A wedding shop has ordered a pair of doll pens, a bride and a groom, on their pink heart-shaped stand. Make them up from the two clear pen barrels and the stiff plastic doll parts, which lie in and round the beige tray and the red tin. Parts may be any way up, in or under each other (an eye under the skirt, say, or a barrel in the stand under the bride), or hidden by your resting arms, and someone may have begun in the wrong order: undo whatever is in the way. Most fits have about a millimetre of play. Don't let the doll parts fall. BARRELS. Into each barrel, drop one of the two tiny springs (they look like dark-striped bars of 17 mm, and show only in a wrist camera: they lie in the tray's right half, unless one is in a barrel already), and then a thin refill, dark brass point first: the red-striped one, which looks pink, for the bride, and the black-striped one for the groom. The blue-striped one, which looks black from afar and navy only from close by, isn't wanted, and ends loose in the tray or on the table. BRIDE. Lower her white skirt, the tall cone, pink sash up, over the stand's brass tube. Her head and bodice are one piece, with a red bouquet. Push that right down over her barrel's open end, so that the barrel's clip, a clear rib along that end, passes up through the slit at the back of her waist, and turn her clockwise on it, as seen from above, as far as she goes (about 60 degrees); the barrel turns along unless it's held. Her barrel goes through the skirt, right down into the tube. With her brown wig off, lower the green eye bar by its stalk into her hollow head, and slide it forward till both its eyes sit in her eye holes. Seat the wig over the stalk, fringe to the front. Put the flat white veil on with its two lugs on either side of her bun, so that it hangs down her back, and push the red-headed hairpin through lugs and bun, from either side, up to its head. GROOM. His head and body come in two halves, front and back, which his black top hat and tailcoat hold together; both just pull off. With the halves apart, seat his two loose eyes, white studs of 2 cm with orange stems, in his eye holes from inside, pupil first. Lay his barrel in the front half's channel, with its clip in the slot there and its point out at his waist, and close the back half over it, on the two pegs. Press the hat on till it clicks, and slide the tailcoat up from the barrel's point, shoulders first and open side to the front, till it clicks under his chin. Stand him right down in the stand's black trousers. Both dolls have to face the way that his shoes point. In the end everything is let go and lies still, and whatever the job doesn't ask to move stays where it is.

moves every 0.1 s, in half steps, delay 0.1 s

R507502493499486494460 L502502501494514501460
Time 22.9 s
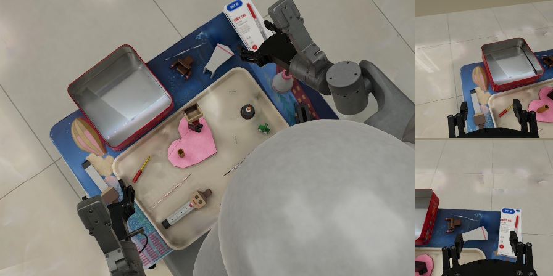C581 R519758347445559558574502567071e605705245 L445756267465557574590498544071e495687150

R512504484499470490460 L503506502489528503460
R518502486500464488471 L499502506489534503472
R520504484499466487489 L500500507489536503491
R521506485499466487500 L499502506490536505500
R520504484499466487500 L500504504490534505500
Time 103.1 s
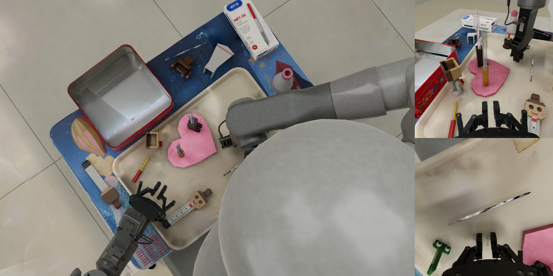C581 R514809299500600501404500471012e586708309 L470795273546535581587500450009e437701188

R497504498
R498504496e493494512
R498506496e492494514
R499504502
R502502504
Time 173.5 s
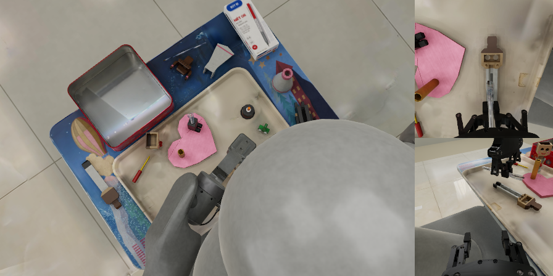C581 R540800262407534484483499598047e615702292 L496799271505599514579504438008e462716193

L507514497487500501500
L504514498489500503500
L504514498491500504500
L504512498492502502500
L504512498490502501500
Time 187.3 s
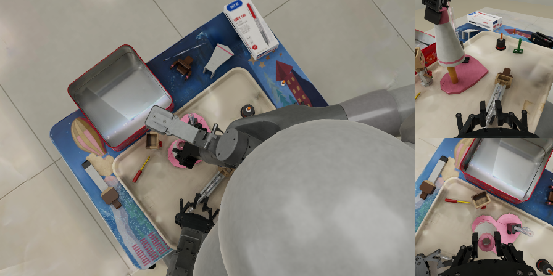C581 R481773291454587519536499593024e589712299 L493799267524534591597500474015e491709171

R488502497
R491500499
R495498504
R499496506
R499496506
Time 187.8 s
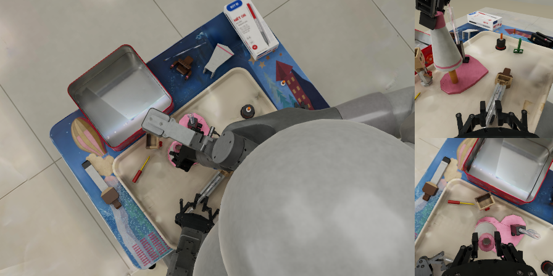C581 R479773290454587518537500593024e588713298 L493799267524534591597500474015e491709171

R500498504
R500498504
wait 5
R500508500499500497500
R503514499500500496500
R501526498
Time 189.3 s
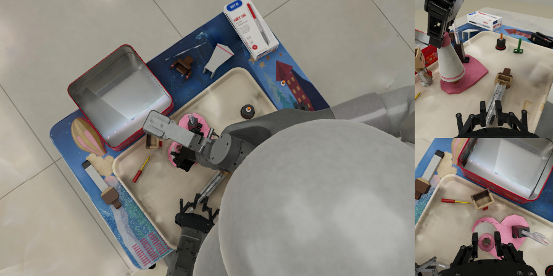C581 R480782291455587519537499593024e587713299 L493799267524534591597500474015e491709171

R499518497
R499518497
R499516497
R499516497
R499514497
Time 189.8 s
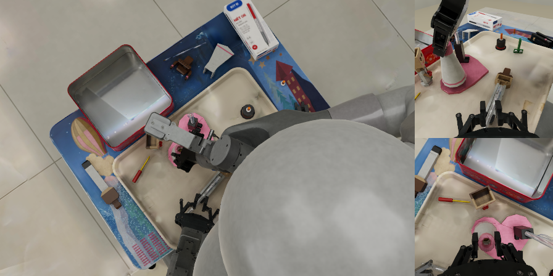C581 R480786291455587519537499593024e586713299 L493799267524534591597500474015e491709171

R499514497
R498508499
R498504499
hold
hold
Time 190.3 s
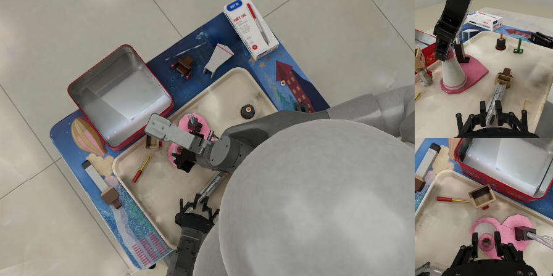C581 R480788291455587519537499593024e586713299 L493799267524534591597500474015e491709171

hold
hold
R499500497500498500514
R499500497500498500512
R501502498500500500508
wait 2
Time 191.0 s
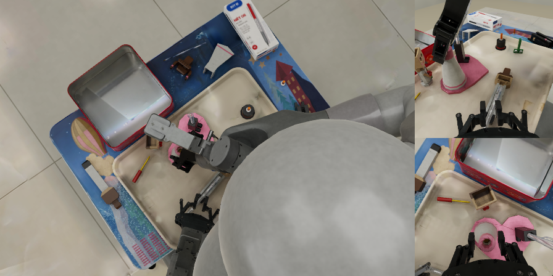C581 R479789291455587519537499593035e586713299 L493799267524534591597500474015e491709171

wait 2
R505478496
R510454495
R512444496
R513446499
R507470500
R502490501
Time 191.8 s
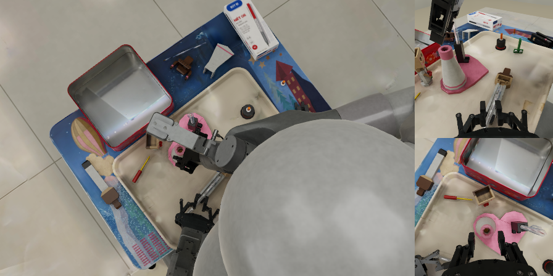C581 R482778289455587519537499593035e589712299 L493799267524534591597500474015e491709171

hold
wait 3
R524508518500492500495 L500496469
R550514534501484503495 L502492440
R552514545503484502490 L502496433
R553514540502484501490 L502494433
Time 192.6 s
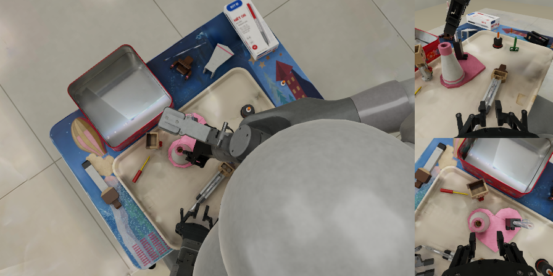C581 R488779293452587515530500595030e596707304 L493798260524533591597500474015e491706167

R554514541502482504490 L501492430
R552514542502484504490 L502494433
R553514540501484503493 L502496433
R554514541502484504500e544450520 L501496427
R553516543503486502500e539456513 L499496433
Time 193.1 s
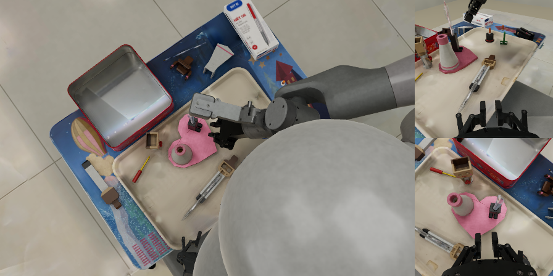C581 R500782302447585507515501599016e607694314 L495796244525533591596500474015e491701161

R556518539502486501500 L497500463
R554516541502484501500 L496502488
R551516539502484501500 L495500497
R531510526502492501500 L494500499
R527508521502494501500 L494500499
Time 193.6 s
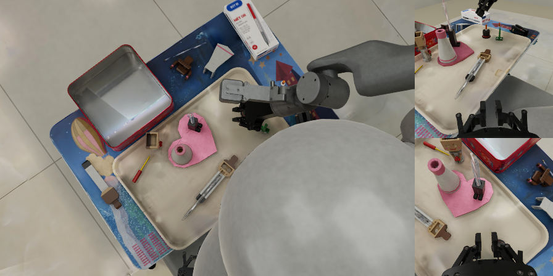C581 R513786311445583501501500600015e615684317 L495796237525534591597499474015e490699159

R523506517501492503500 L496500500
R527510521502492501500 Le489498495
R521506515502494501500 Le488498497
R518506513500496500500 L504500500
R512504510500496500500
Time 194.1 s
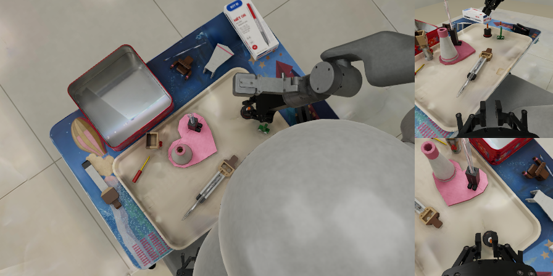C581 R518788315443582498496500600015e617680318 L494796237524534591597500474015e489699158

R511504512
R511504509502496501500
R511504509
R511504509500496500500
R507502507
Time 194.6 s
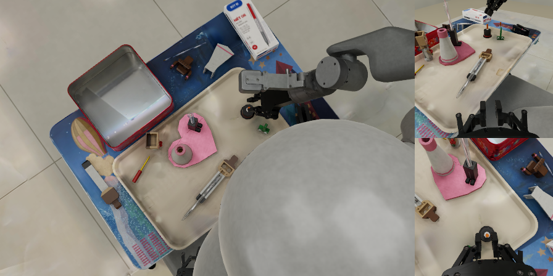C581 R521788317443582496493499600015e618679318 L494796237524534591597500474015e489699158

R504500505
hold
hold
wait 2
R494518499
R489532498
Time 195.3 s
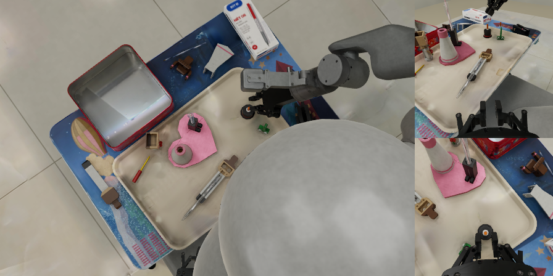C581 R522789318443582496492499600015e618678318 L494796237524534591597500474015e489699158

R486532496
R490524496
R492520497
R494518499
R495516497
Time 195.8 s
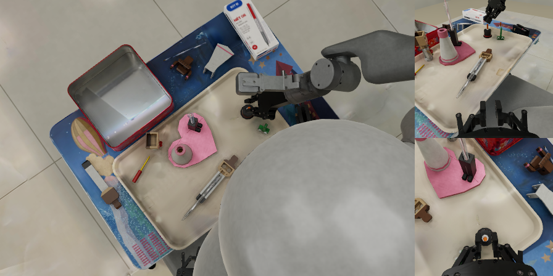C581 R520796318443582496492499600015e615683318 L494796237524534591597500474015e489699158

R493514496
R493514496
R495510497
R497508498
R497508498
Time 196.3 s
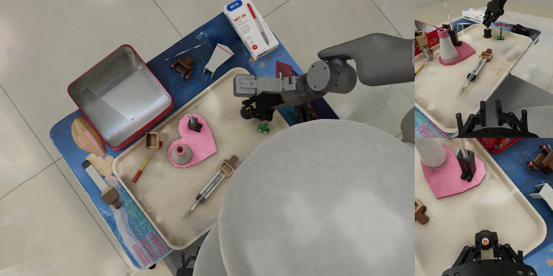C581 R519799317443582496492499600015e613686318 L494796237524534591597500474015e489699158

R498504496500500500495
R498502496500500500495
R498500496500500500492
R499502497500500500494
R499502497500500500495
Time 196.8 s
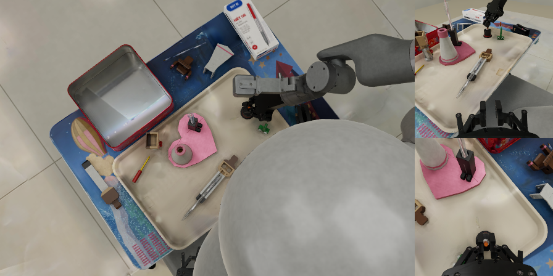C581 R518799317443582496492499600007e613686318 L494796237524534591597500474015e489699158

R499502497500500500495
R501500498500500500495
R501500498500500500495
R500500500500500500504
hold
R496478488500496500500
R492456479
R481472462499492502500
R472498447499488502500
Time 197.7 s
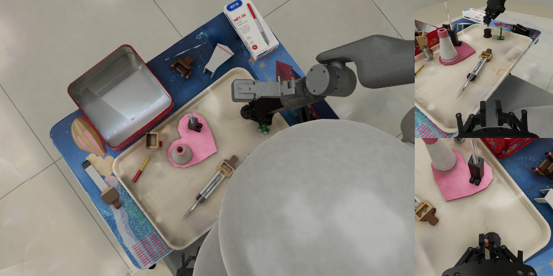C581 R517795313443582495489499599005e614685318 L494796237524534591597500474015e489699158

R469512433500486500500
R479506458500492500500
R479506458499492502500
R474512448500488500500
R471512437500488500500
